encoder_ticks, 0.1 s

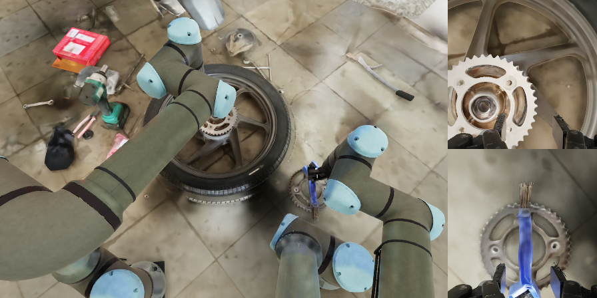R joints 55 -126 145 -110 -91 -26, 258 -323 124, 0 0 -100, 15 99 0, 50. L joints 53 -75 91 -104 -91 -55, 538 64 203, -5 2 -100, -33 94 3, 52. Camera 62 10 926, 40 -2 -92, -11 -99 -2
2676,620,3696,796,1018,1758,50,2654,1194,3083,865,1010,1420,52

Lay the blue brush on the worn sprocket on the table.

2676,617,3689,806,1018,1758,50,2654,1194,3083,865,1010,1420,52
